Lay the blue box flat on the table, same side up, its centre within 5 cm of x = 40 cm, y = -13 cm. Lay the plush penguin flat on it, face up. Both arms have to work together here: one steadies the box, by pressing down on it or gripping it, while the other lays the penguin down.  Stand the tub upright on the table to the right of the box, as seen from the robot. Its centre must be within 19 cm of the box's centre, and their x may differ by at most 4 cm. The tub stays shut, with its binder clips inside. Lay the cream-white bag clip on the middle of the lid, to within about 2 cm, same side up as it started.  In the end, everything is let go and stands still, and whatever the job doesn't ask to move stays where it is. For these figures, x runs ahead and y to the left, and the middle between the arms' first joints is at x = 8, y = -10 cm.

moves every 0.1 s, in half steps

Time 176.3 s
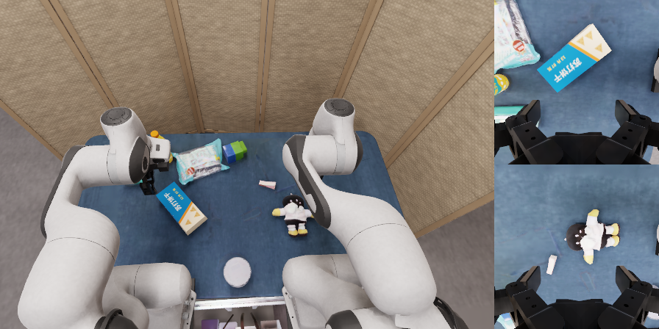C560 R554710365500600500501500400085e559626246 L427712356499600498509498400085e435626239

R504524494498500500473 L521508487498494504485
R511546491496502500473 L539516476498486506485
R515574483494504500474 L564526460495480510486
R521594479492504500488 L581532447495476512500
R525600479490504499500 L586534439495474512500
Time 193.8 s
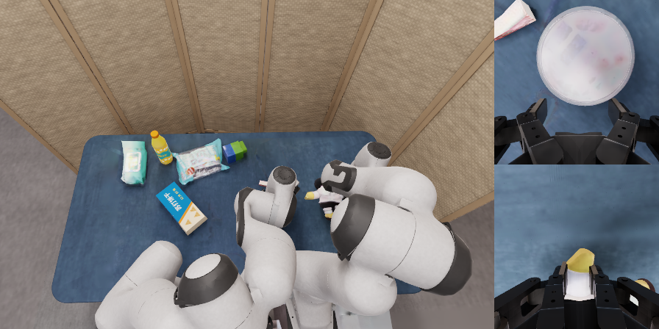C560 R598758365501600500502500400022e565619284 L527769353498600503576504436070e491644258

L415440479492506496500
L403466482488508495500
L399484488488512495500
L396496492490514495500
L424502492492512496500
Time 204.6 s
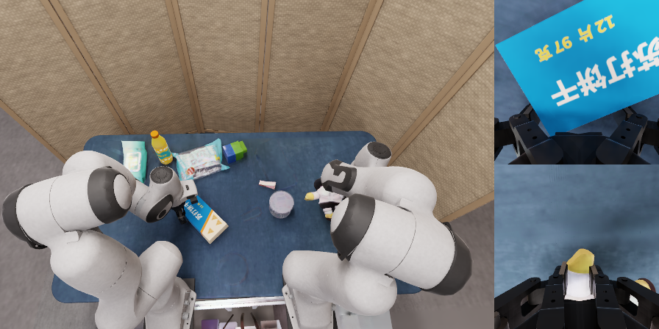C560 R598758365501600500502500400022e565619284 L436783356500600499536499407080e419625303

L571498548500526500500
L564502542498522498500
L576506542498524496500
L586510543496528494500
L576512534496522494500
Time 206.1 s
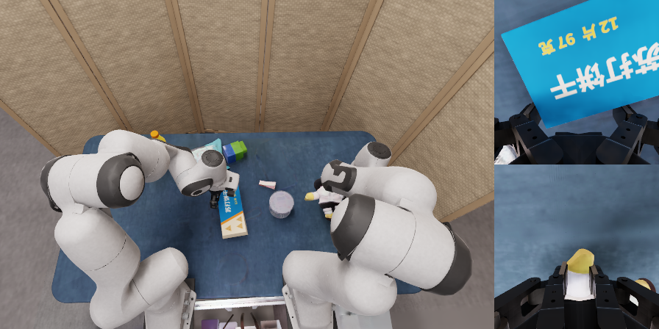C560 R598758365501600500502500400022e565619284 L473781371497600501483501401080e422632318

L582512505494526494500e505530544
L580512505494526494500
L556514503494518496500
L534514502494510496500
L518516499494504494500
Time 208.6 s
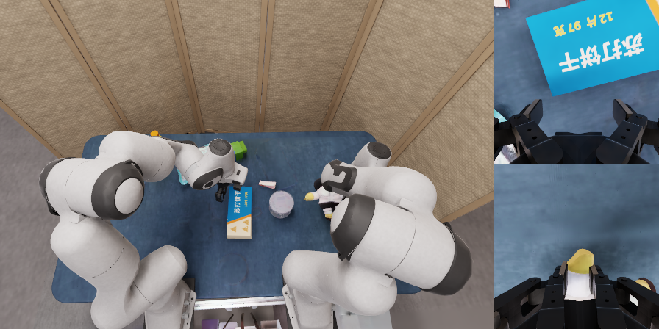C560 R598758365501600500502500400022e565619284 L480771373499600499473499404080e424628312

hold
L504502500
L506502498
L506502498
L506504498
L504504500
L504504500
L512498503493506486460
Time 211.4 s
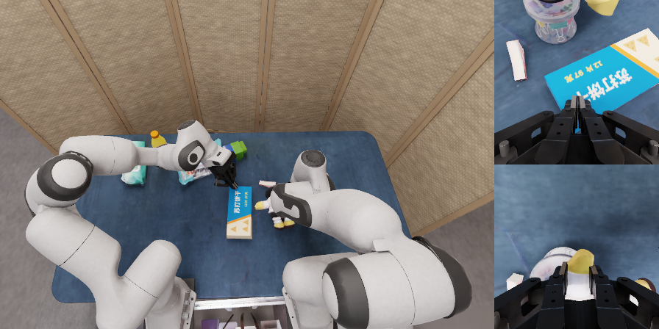C560 R547756355501600498502498400022e559620266 L490766376547582467449495414001e388655325

R416492465504506502490 L506538506
R438494470504506500490 L506534506
R434494470504504500490 L506536506
R431496472504506500490 L504538508
R420496469504506500490 L504542508
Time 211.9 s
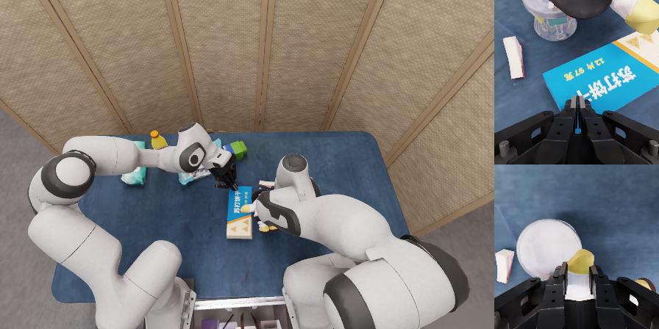C560 R533756350501600498501498400022e559620265 L491769376548581467449495414001e388656326

R439496475504504500490 L504536508
R433500482 L504530508
R428502490504504502490 L504524508
R416506495504506502490 L502522508
R412520505502506502490 L502522506502504504499
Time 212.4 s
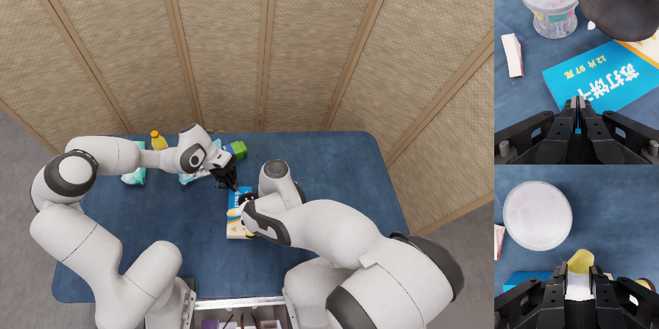C560 R520756347502600499501499400022e558620266 L491771376548581466449495414001e388657328

R411534513 L502520506
R437554522 L500518506
R458570530 L498518506
R478572529 L498518504
R490568527 L498518504
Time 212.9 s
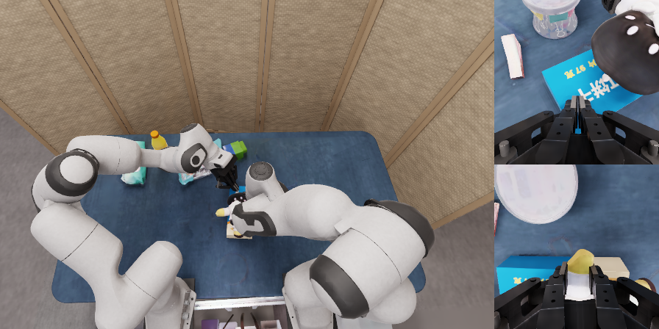C560 R511763349500600499500499400022e552619279 L491771376547581467448495415001e389657328

R497548522 L498518504
R499528518 L498518504
R497514514 L498518504
R499504514 L498518504
R499502512 L498518504
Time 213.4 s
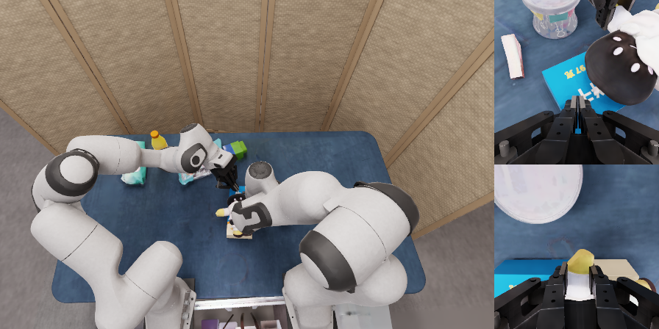C560 R511767351500600497499497400022e549619287 L491771376547581467448495415001e389657328

R501502510 L498518504
R502504508504500498536 L498518504
R502504504502500500536 L498518504
R502504502502500500536 L498518504
R502504500500500500528 L498518504
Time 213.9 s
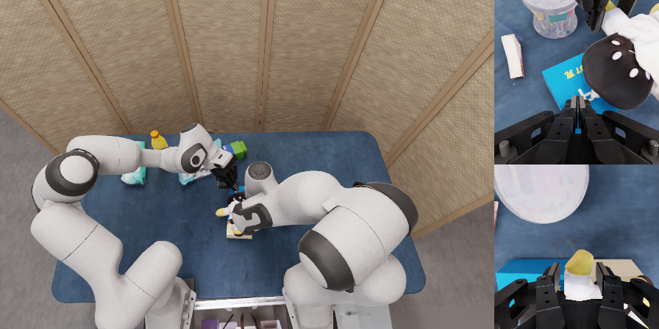C560 R511767352501600499499499400048e549619288 L491771376547581467448495415001e389657328

R502504498500500500516 L498518504
R502504496 L498518504
L498518504
L498518504
L498518504
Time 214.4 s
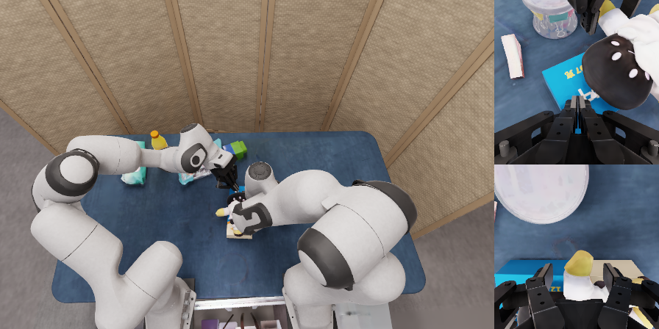C560 R511768352501600499499499400058e549619287 L491771376547581467448495415001e389657328

L498518504
L498518504
L498518504
L498518504
R500474500 L498518504
R500450500 L498518504
R508416502500504496500 L496498504
R516386505498508494500 L496478504
R524398533498514492500 L490462505
R533424558500516492500 L482446507
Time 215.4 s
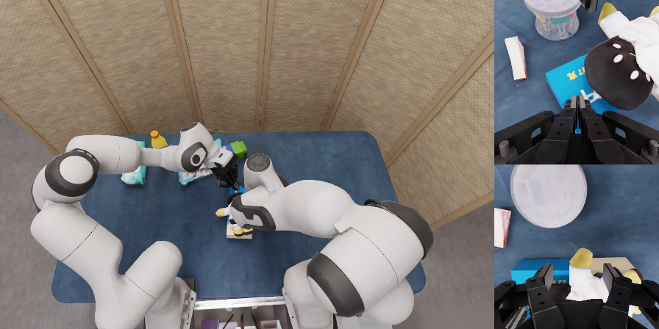C560 R513757354504600499495499400058e552619278 L492769377548582467448496415001e389657328

R540456578499518490500 L472438504
R533484562496514492500 L472450500e496466466
R526502566492514492500 L458448500496498506499e496460460
R520514571491516489500 L446446501496498506499
R521520583491518489500 L434436502496500506499
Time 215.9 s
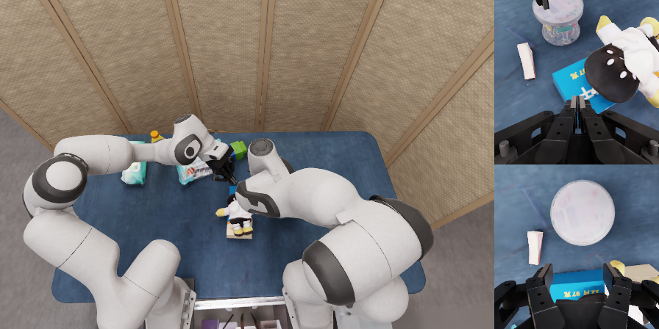C560 R520754367511599501486502401058e551619282 L488760380549581467448497414001e385655323

R512518569490514491500 L440446501498500508499
R512526569490512491492 L438446500498502508499
R514528563490512491492 L442450499498502508499
R515528561490512491492 L446450497498502508499
R515524557490512491500 L450454497498502508499
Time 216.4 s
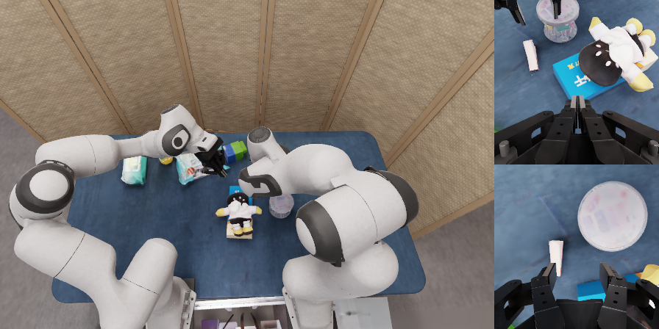C560 R523759378516599498478501402050e550620297 L479752383549581468449497414001e382653317

R513518547492510494500 L458462494498502508499
R512516541494508494500 L465468490496502508540
R512512533494506494500 L469472488496502508540
R510510527494506494500 L473476488496502508540
R511508525494506496500 L473476488498502508540
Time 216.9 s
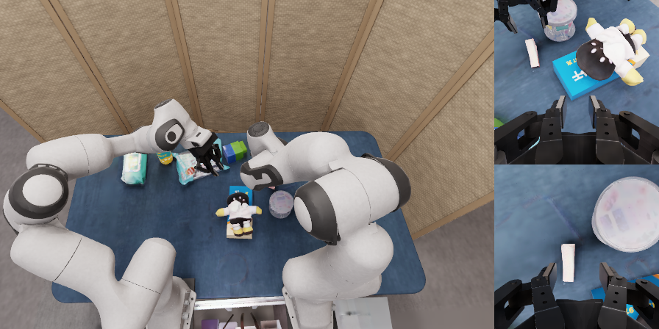C560 R525762384518598496474501404050e551622306 L474747385549581468449497414033e380651314

R511508525494506496500 L475478487498502508531e525458475
R513508525496504496500 L475478487498502508518
R513508525496504494500 L473478486496502508506
R509504519496504496500 L475482487496502508500
R507502514496504496500 L479486485496502508500
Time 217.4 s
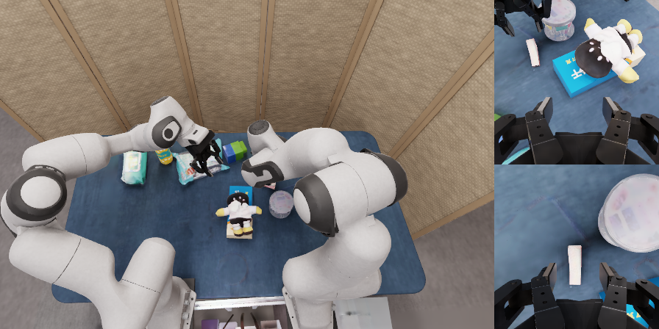C560 R526764387519598495472501404050e551624310 L472745385549581467448497414058e381650312

R505498510496502496500 L485488485498500508500
R506496508 L487490483498500508500
R506494508 L489490481498502508500
R506494508 L487494483498502508500
R504496508 L489498487500502508500
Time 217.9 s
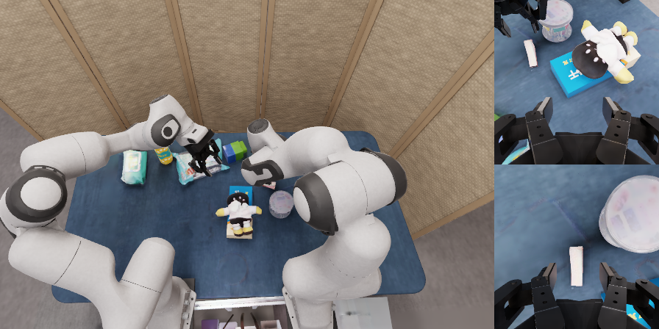C560 R526764387520598494471500404050e551624311 L471743384548581466448495415058e382648311

R502500506 L492502492
L496504494
L500502496
R496500498 L502502500
R498498498
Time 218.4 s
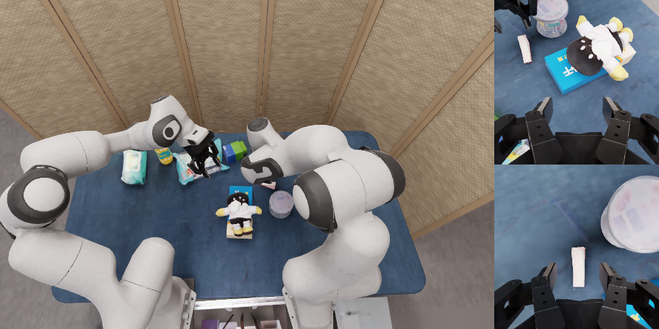C560 R526764388521598493471499404050e551624312 L470744383545583466448493415058e384645310

L504500504
L504500504
L506500504
L506500504
L506500502
L506500502
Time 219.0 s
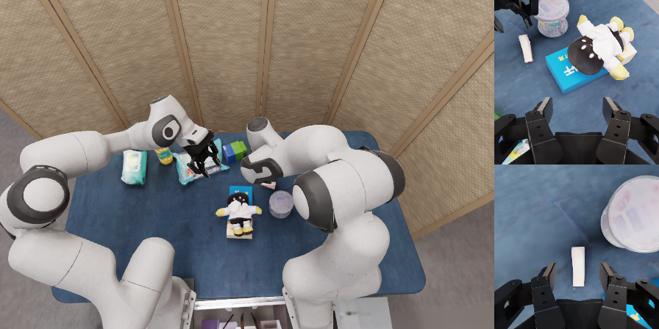C560 R526764388521598493471499404050e551625312 L470744383545583466448494415058e384645310

L504500500
L504500500
R506516496 L504500500
R512534493500498500500 L504500500
R514562493
R511588491
R502594492
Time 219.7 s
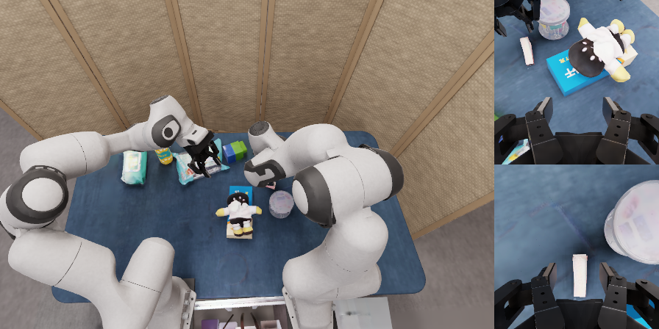C560 R529770388522597494472500404050e551626315 L471744383546582466448494415058e383646310

R494590494
R490574497
R490562501
R490540507
R489526509
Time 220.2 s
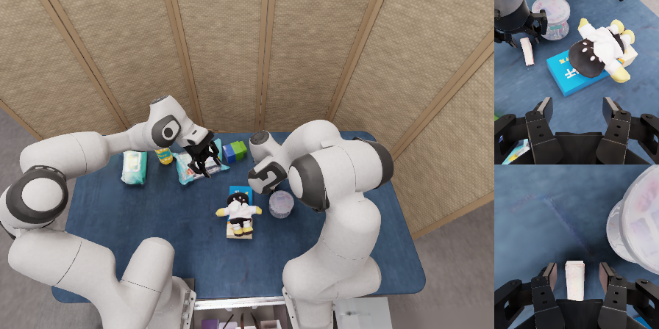C560 R530780386522597492472498404050e550630324 L471744383547582466448494415058e383646310

R489514509
R489510509
R490510507
R492510504
R494510502500500502460
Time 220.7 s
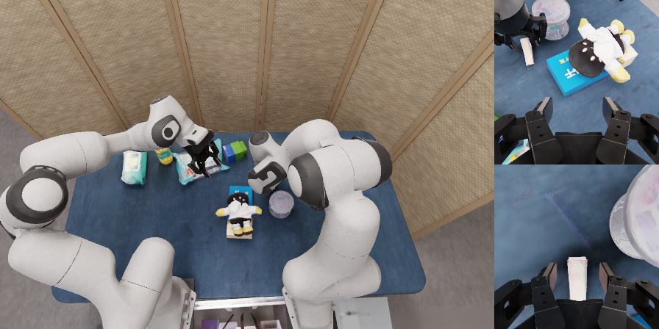C560 R529781387521598493472499404049e550631325 L471744383547582466448494415058e383646310

R498508502500500502460
R500504502500500502460
R500500502500500500465
R502498500500500500479
R502500498500498500480
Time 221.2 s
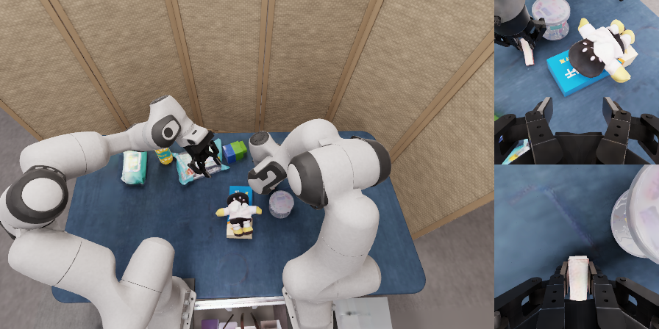C560 R528782387520598493472499404020e550632325 L471744383547582466448494415058e383646310

R502500498500498500480
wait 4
R500480498
R500460498
R500436496
R502414494
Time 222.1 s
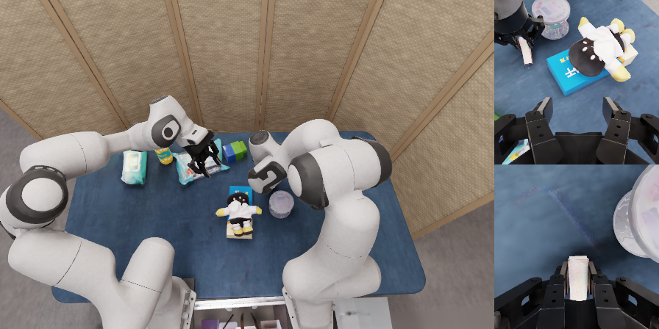C560 R528780388521598495473501404020e550630323 L470744383546582466448495415058e383646310

R508392472
R513376453
R525380417
R536388388
R541416378
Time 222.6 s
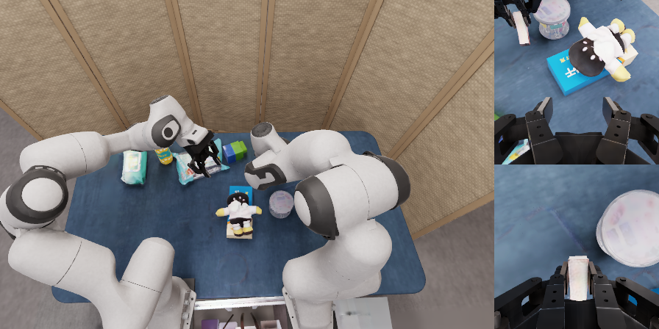C560 R530763383521598495473501404020e551623306 L470744383546582466448494415058e383646310

R539442384
R534462400
R525474417
R516480437
R509484446
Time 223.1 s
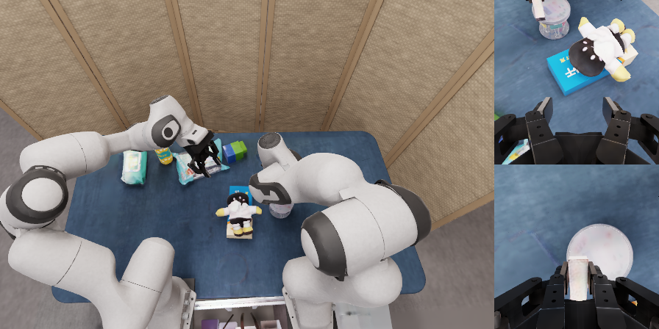C560 R536758370522597495473501404020e552619289 L470744383546582466448494415058e383646310

R505484452
R505484456
R503484456
R503484456
R503484456
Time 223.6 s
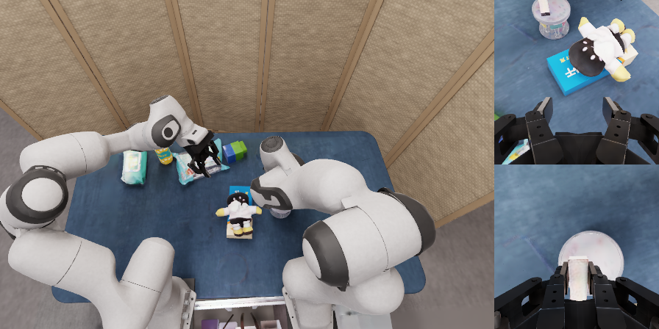C560 R538757366522597495473501404020e552619285 L470744383546582466448494415058e383646310

R500484460
R500484464
R498486470
R497486474
R495488476
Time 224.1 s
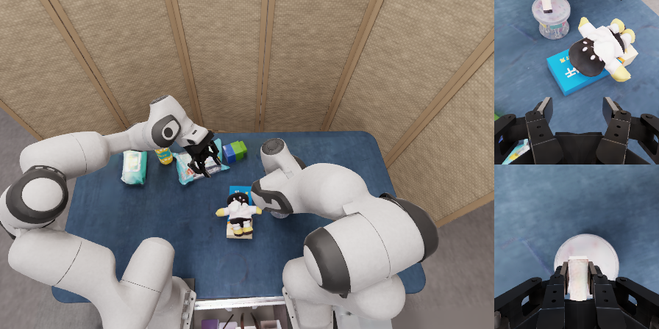C560 R538757364522597495473501404020e553618282 L470744383546582466448494415058e383646310

R495488476
R497488478
R499490484
R499494490
R500498496
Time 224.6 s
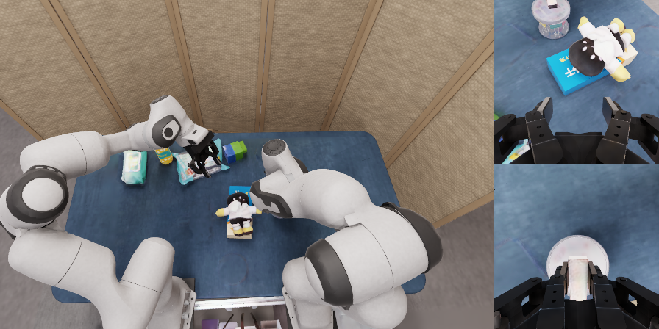C560 R538755361521598494473500404020e553618278 L470744383546582466448494415058e383646310

hold
R500504502
R498504504
R498504504
R498504504
R498504504
R498504504
R498504504
R498504504
R510516501
R522526497
R526534497
R526540499
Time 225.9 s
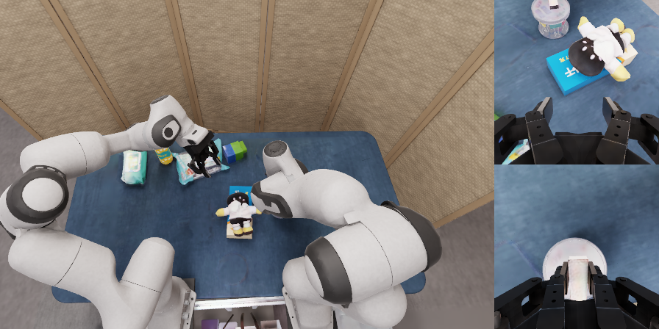C560 R539757360520598492472498404020e552618280 L470744383546582466448494415058e383646310

R522544503
R520544505
R516532507
R516522507
R514512509
